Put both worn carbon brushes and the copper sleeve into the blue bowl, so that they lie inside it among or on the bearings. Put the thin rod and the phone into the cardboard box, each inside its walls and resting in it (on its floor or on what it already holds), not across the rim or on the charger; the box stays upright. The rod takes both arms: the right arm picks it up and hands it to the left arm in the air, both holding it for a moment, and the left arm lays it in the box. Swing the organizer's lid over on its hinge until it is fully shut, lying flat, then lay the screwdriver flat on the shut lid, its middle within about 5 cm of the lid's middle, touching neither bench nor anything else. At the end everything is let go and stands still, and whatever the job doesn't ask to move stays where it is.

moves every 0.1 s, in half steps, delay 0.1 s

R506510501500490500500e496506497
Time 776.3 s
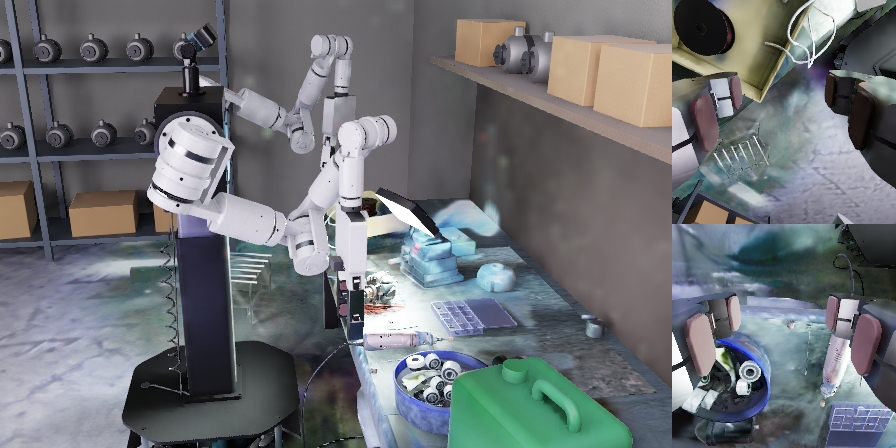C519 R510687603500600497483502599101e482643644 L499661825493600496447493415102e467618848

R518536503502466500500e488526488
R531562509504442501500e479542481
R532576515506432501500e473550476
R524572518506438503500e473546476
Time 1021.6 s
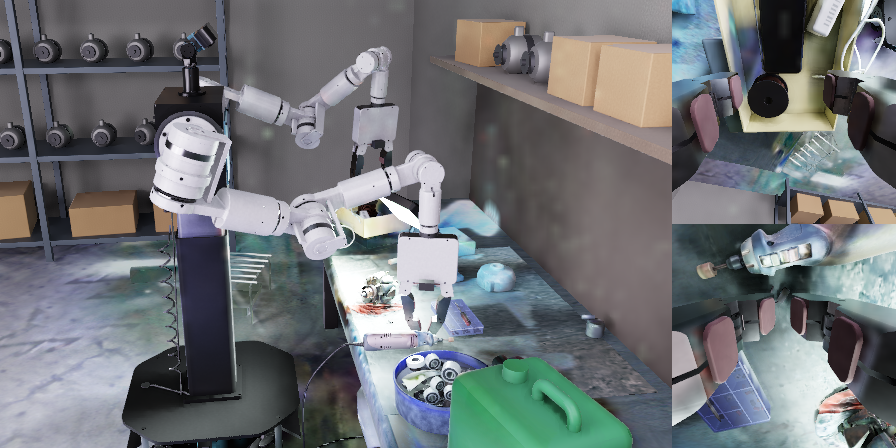C519 R562722655500600500401500515024e484635649 L530667825494599512411500454101e477608831

R500504498500498500506
R500504500
Re497494508
R500504500e497494508
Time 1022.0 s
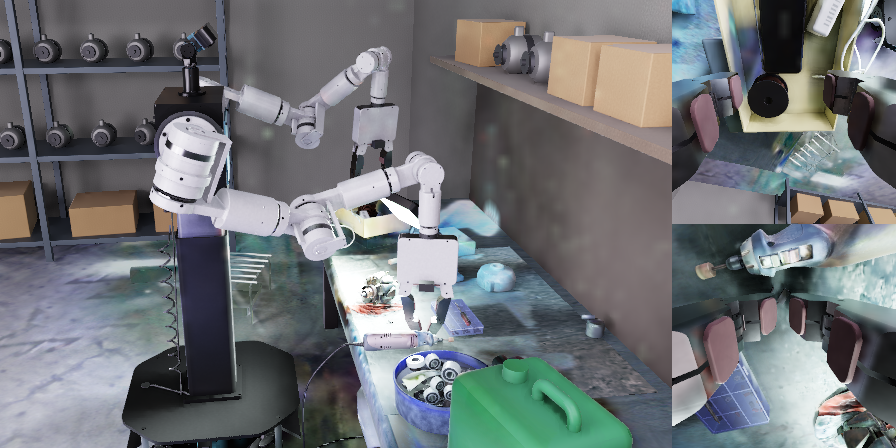C519 R562722654501600499401501515029e484635649 L530667825494599512411500454101e477608831

R497504504
R500504500
hold
R500504500500500500506
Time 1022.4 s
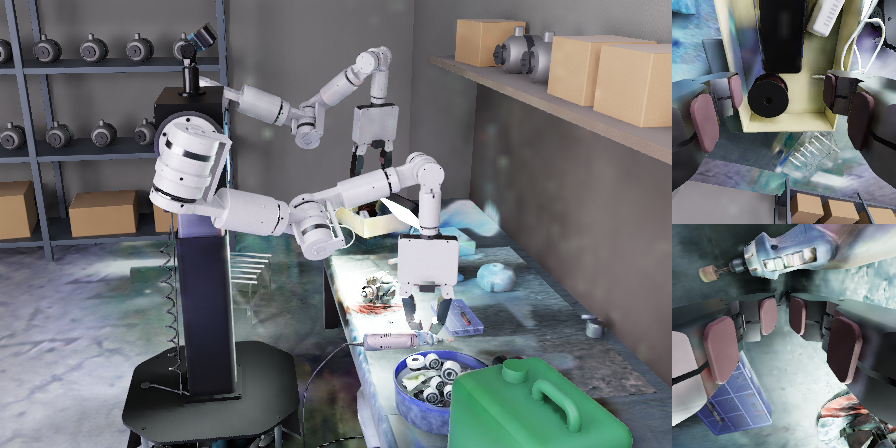C519 R562723654501600500401501515032e484635650 L530667825494599512411500454101e477608831

hold
R500504500
R500504500
R500504500
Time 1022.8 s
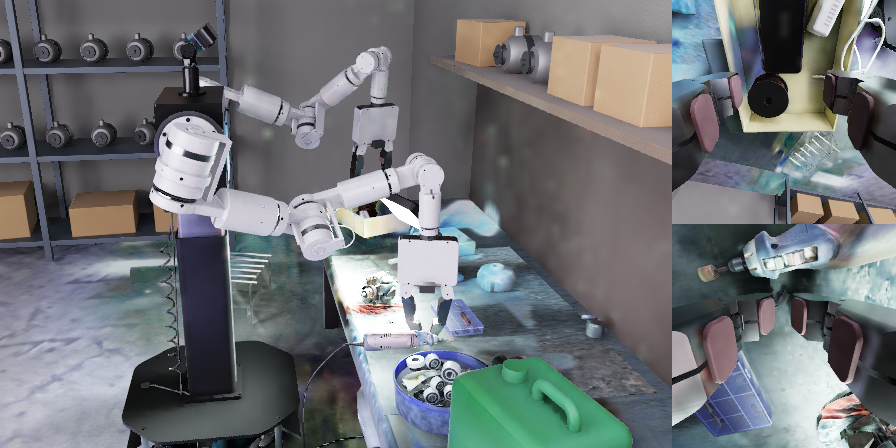C519 R562723654501600500401501515032e484635650 L530667825494599512411500454101e477608831

R500504500
hold
R500504498
R496508499
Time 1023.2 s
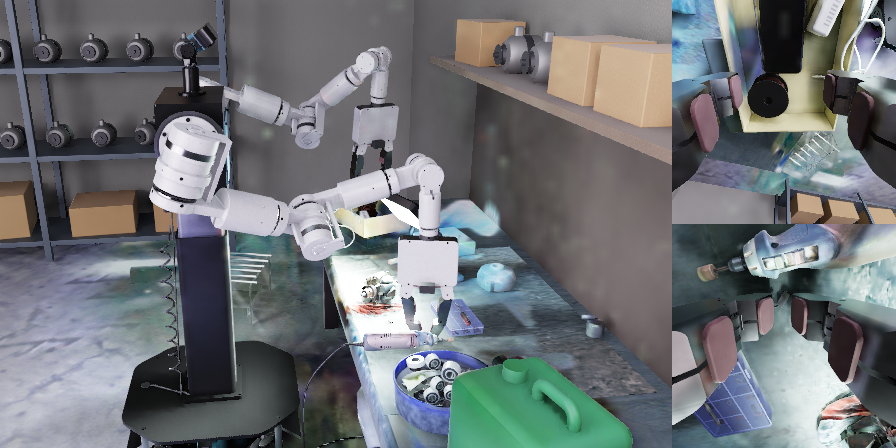C519 R563723654501600500401501515029e484635650 L530667825494599512411500454101e477608831

hold
R494508501
R498504500
R500500500
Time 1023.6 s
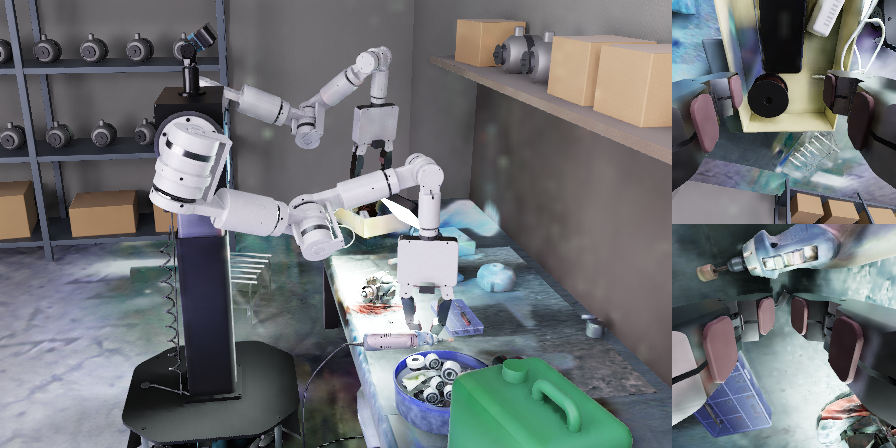C519 R562724654501600500401501515030e483635650 L530667825494599512411500454101e477608831

R500500500
R498500500
R498496500
R500496500
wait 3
R491500505500506500500
R481502507500512500500
R476504511500514500500
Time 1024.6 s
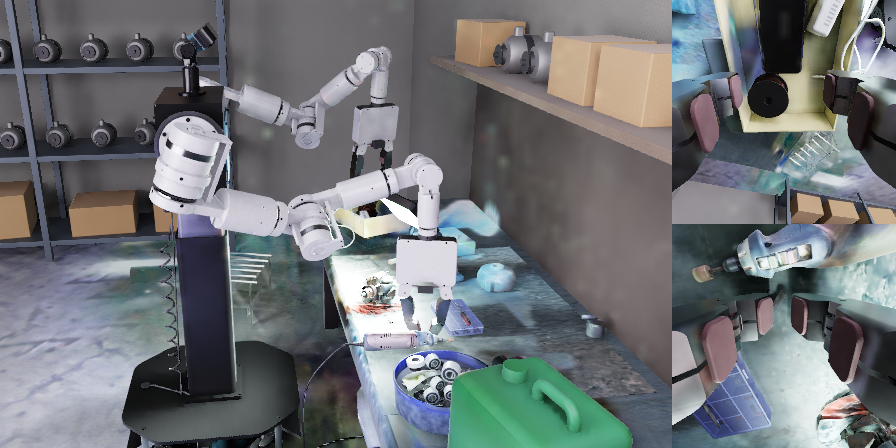C519 R560724655501600500402501519030e482636651 L530667825494599512411500454101e477608831

R478502513500514500500
R487502508500508500500
R489502506500508500500
R485502508500512500500
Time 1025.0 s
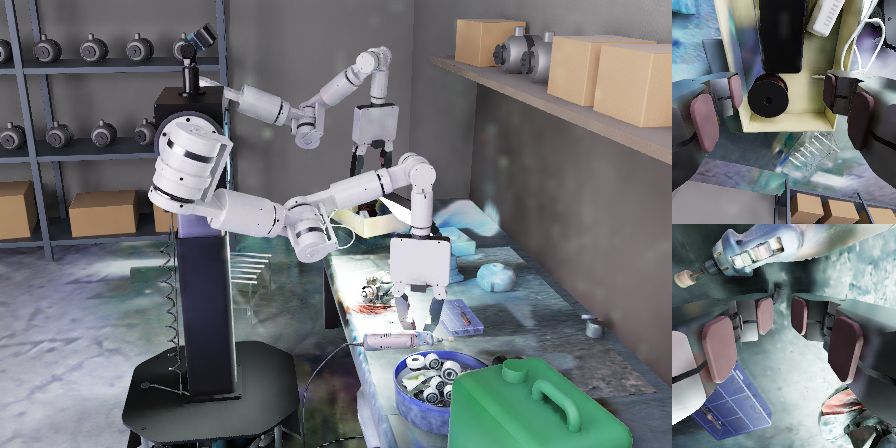C519 R558723656502600499404502527030e479638653 L530667825494599512411500454101e477608831

R484502512502510500500
R486502510502510500500e494512497
R487500508500510500500e495512495
R489500506498508500500
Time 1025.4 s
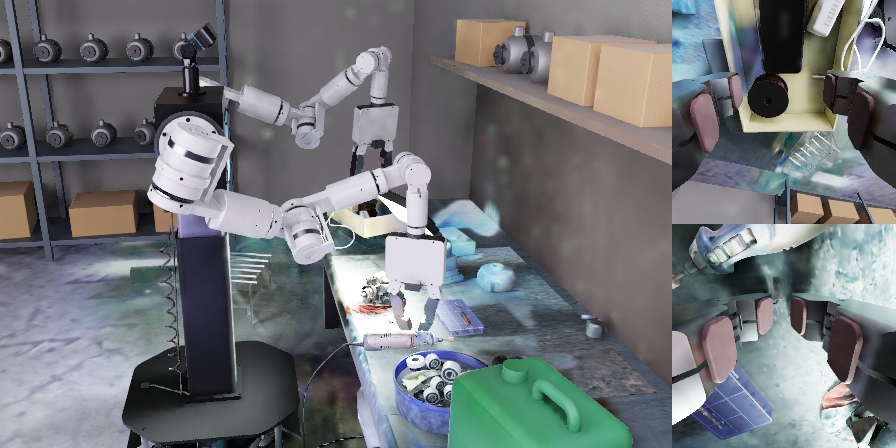C519 R555724659502600500406501535030e477639654 L530667825494599512411500454101e477608831

R491502507500508500500
R493502505
R493500505500504502500
R493500507500506502500
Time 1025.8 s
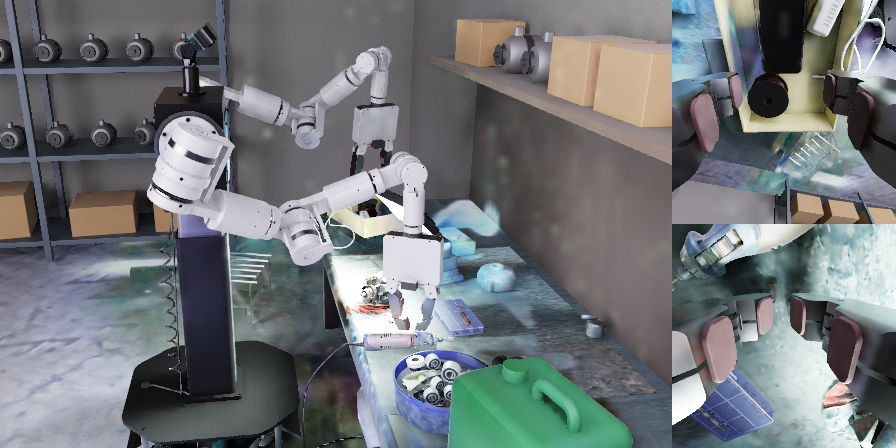C519 R553724659501600500408501539029e476640654 L530667825494599512411500454101e477608831

R495500507500506500500
R495500505500506500500
R495500505500506500500
R493500503
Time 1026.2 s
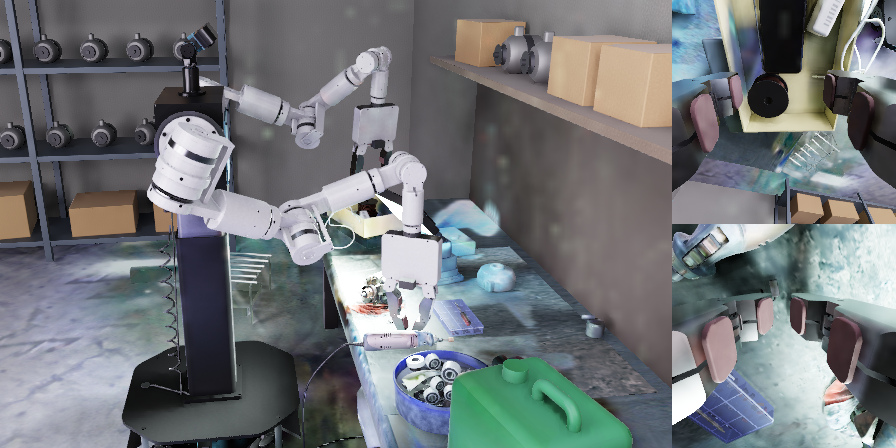C519 R552724661501600500410501544030e475641654 L530667825494599512411500454101e477608831

R496500501500502500500
R497502504500504500500
R497500504
R498500502500504500500
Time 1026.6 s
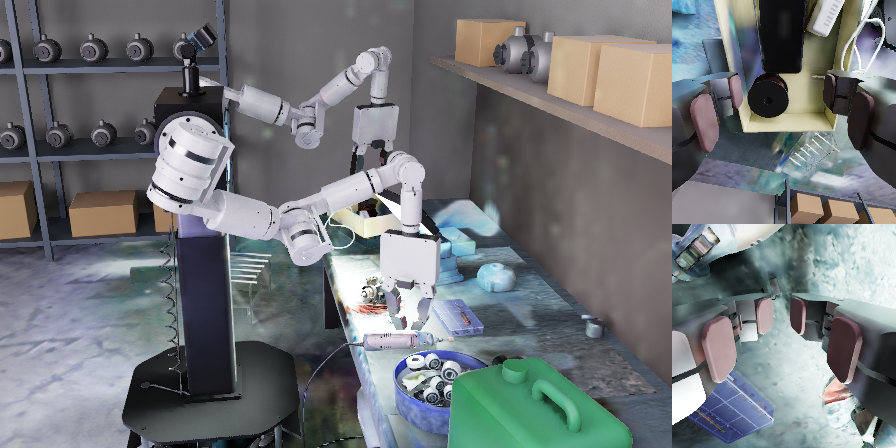C519 R551724661501600500411501545029e475641654 L530667825494599512411500454101e477608831

R497500504
R495500503500504500500
R495500503
R495502503500504500500
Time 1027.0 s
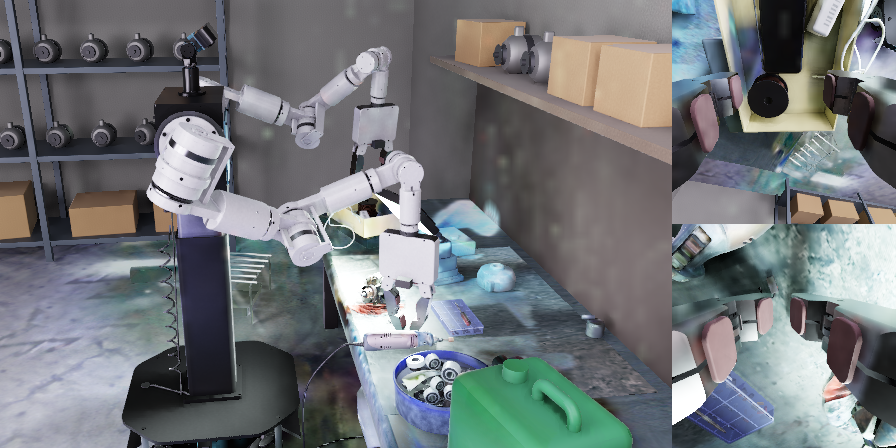C519 R551724662501600500412501548030e474642654 L530667825494599512411500454101e477608831

R497500504
R497500504500504500500
R495500503
hold
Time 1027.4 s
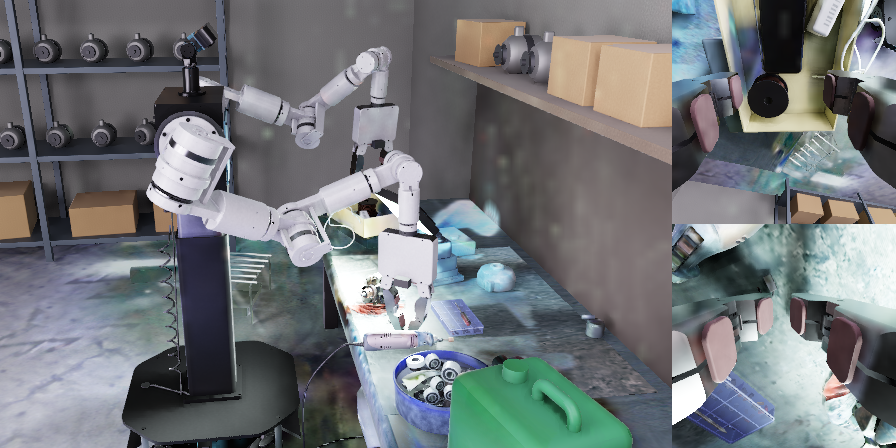C519 R550724663501600500414501550030e474642654 L530667825494599512411500454101e477608831

hold
hold
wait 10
R501486496500494500500
R501474494500490500500
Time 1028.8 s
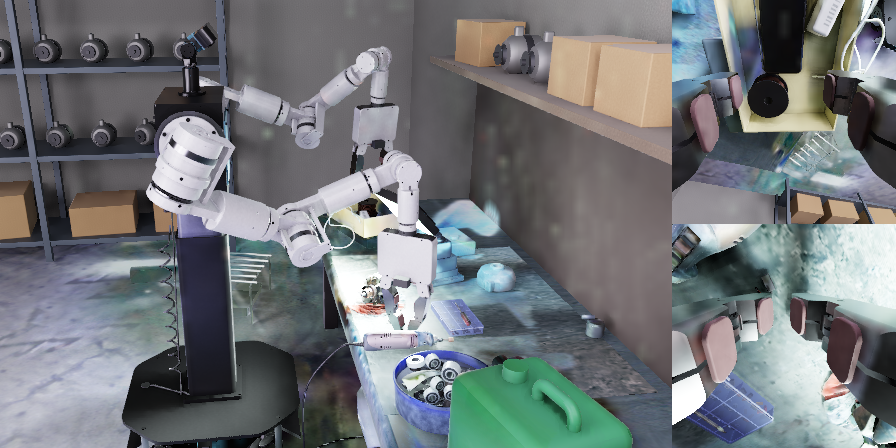C519 R549723663500600500413500549030e474643654 L530667825494599512411500454101e477608831

R503482490500482500500
R502492486500474500500
R500498486500478500500
R502498488500482498500
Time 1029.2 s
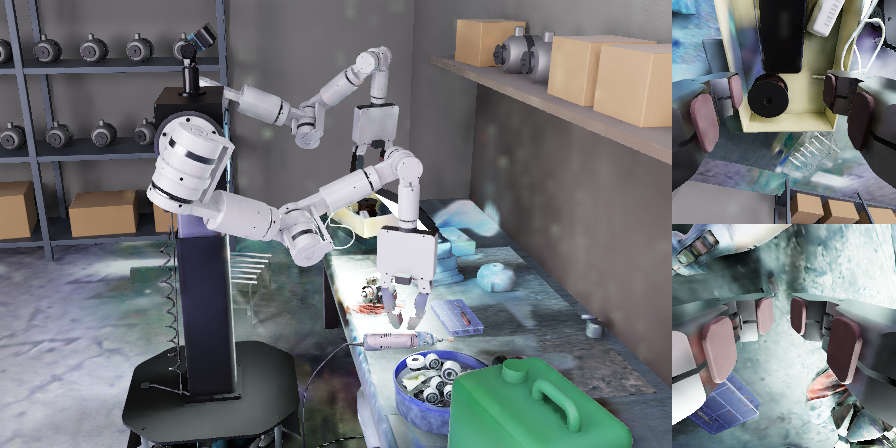C519 R549721661500600500406500534030e475642653 L530667825494599512411500454101e477608831

R502498488500482500500
R502500488500482500500
R502500488500484500500e497498504
R499500492500486500500e497496506
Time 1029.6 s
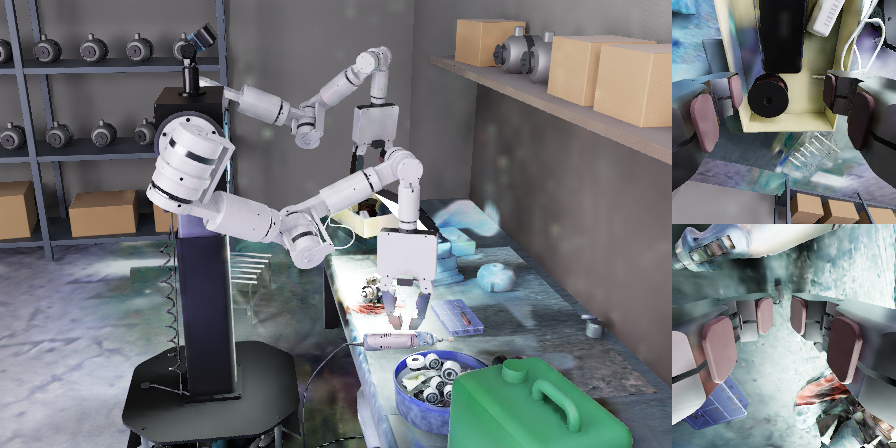C519 R549721658500600500402500521030e475643652 L530667825494599512411500454101e477608831

R499500496500488500500
R501498494500488500500
R501498492500488500500
R501500492500490500500
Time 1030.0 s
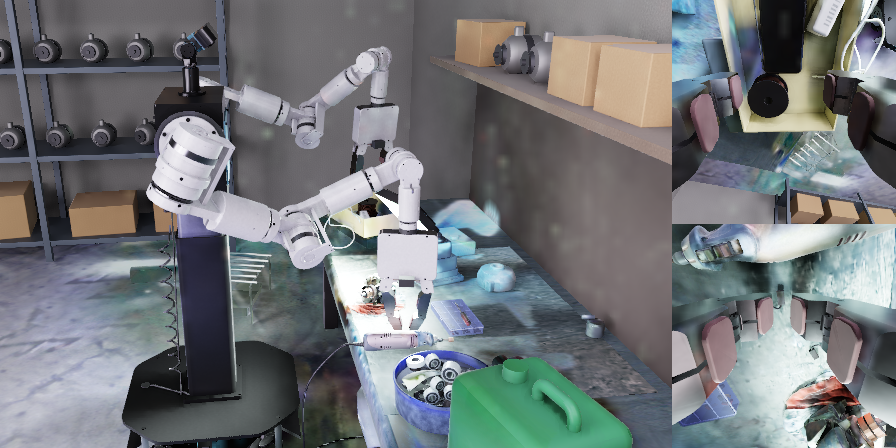C519 R549720657500600500401500512030e475643652 L530667825494599512411500454101e477608831

R501500494500492500500
R501500496500494500500
R501500496500494500500
R501500494500492500500
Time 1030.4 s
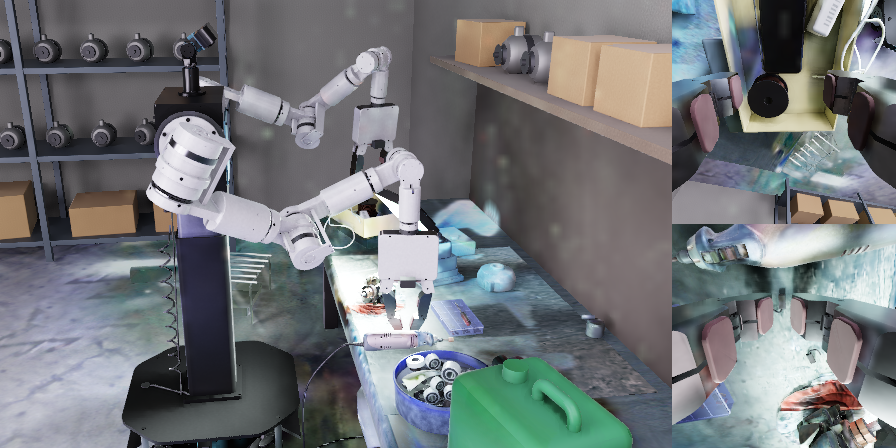C519 R549720656500600500400500507030e476644652 L530667825494599512411500454101e477608831

R501498494500492500500
R501498494500492500500e497496508
R501500496500492500500e495496507
R498500498500492500500
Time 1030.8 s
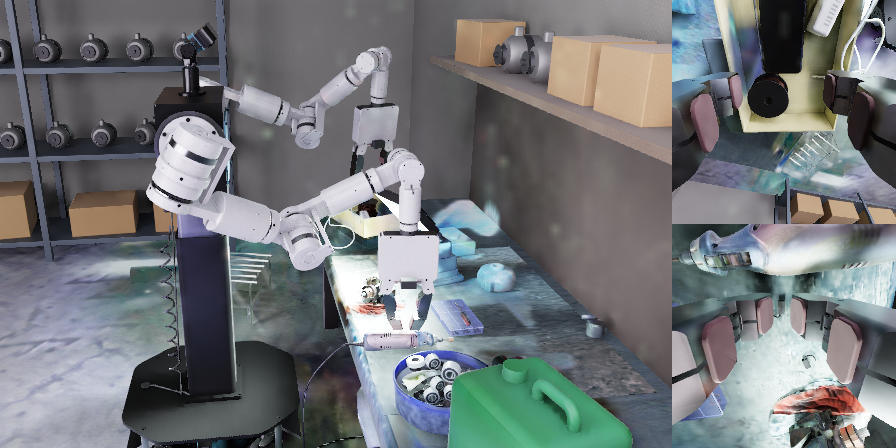C519 R549720654500600500400500500030e476644652 L530667825494599512411500454101e477608831

R501500496500492500500
R501500496500492500500
R501500496500492500500
hold
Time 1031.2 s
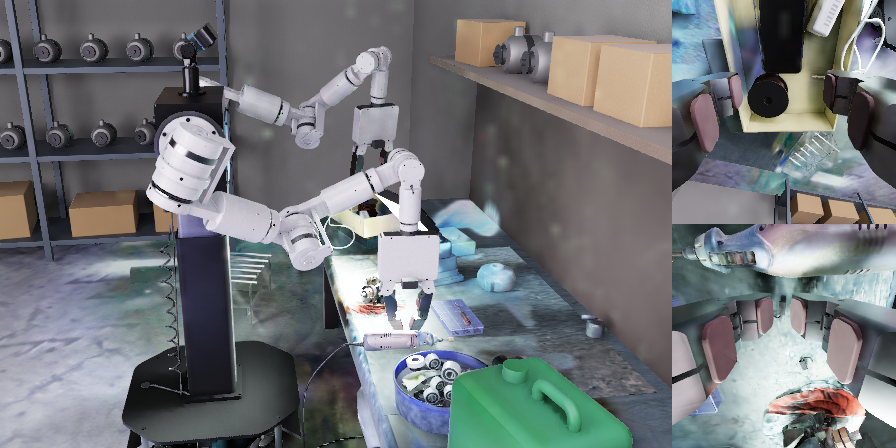C519 R549720654500600500400500494030e476644652 L530667825494599512411500454101e477608831

hold
hold
hold
R500500498500500500494
R501502496500500500494
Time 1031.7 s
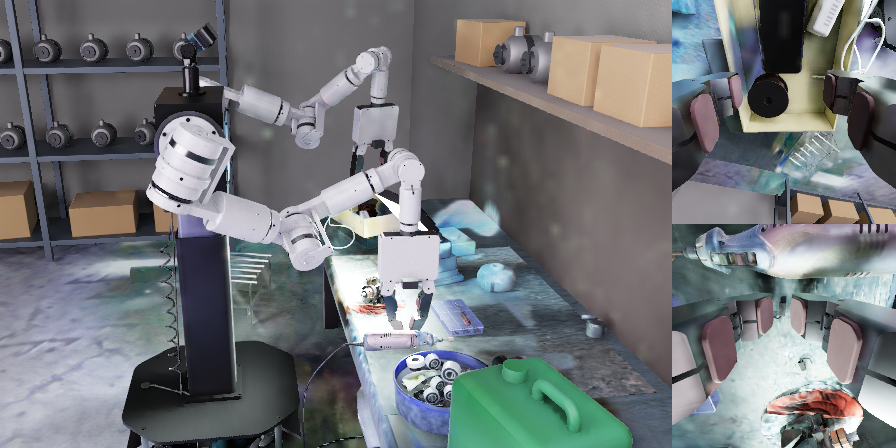C519 R549720654500600500400500494024e476644651 L530667825494599512411500454101e477608831

R500504498
R500504498
R500504498
R501504496
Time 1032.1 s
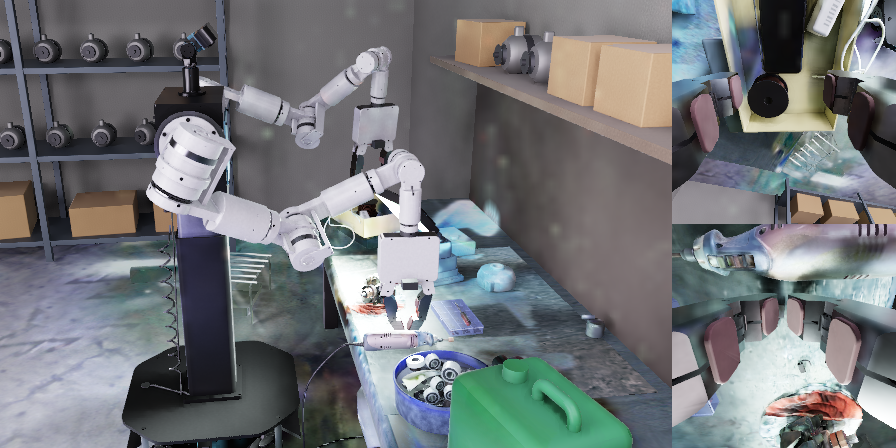C519 R549721653500600500400500494023e476644651 L530667825494599512411500454101e477608831

R501506496
R500504498
R500504498
R500504498
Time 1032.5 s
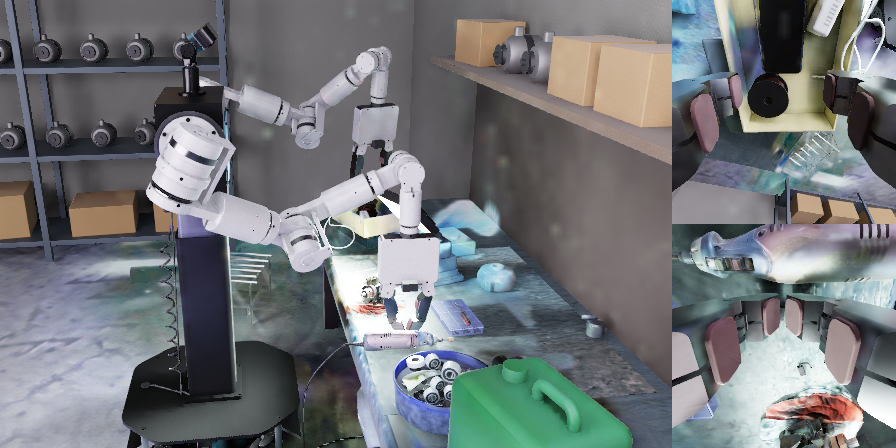C519 R549722653500600500400500494022e476645651 L530667825494599512411500454101e477608831

R500504498
R501504496500502500500
R500504498
R500504498
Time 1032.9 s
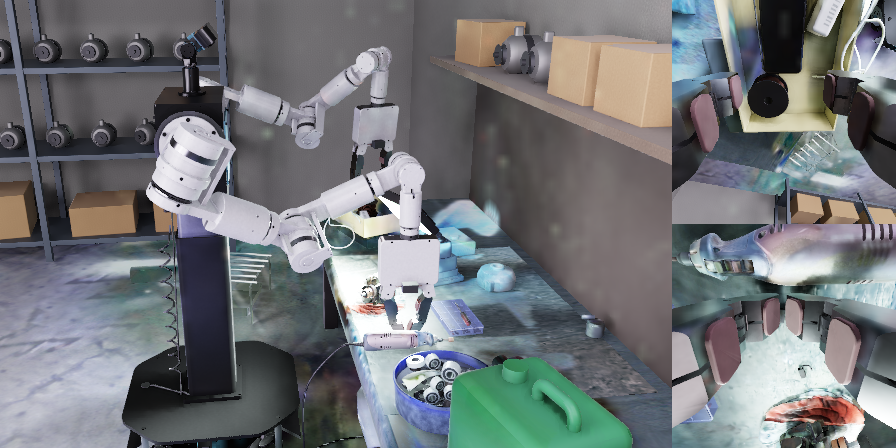C519 R549722653500600500400500494020e476645651 L530667825494599512411500454101e477608831

R500504498
R500504498
R500504498
hold
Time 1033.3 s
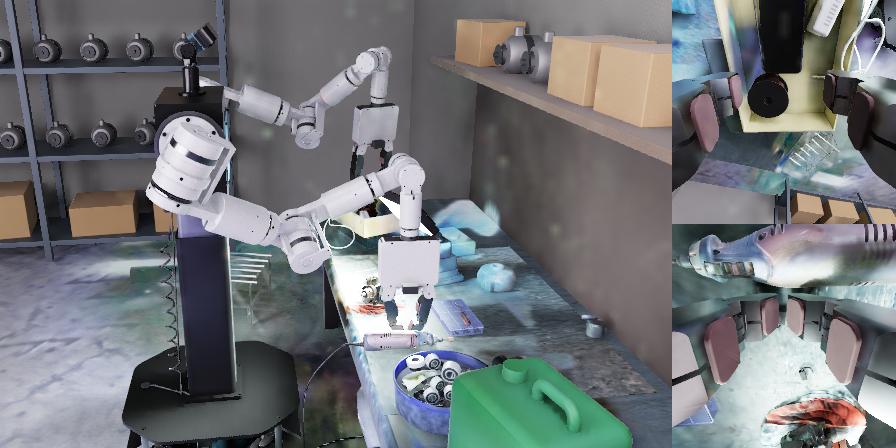C519 R549723652500600500400500494020e475645650 L530667825494599512411500454101e477608831

R500504500
R500504500
R500504500
hold
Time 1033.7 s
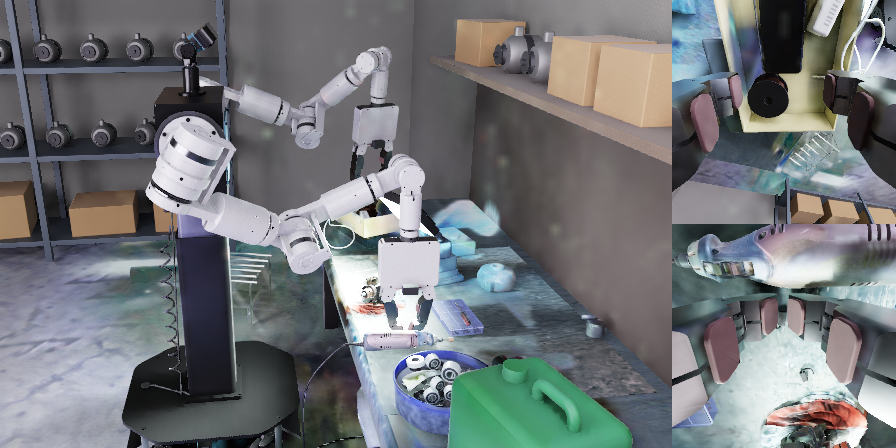C519 R549724652500600500400500494022e475645650 L530667825494599512411500454101e477608831

R500504500
R500504500
R500504500e495498507
R500500500
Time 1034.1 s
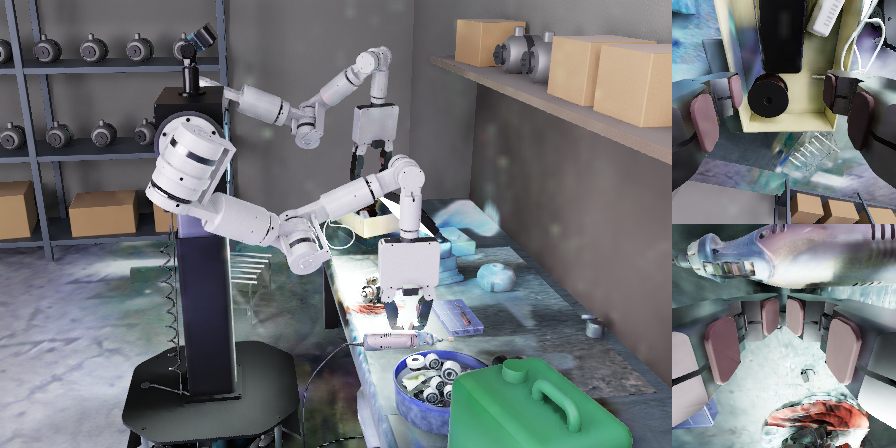C519 R550724652501600500400501495022e475646650 L530667825494599512411500454101e477608831

R500500500
R500500498
R500496500
R498496500
hold
R500502500500500500495
R500504500498500500495
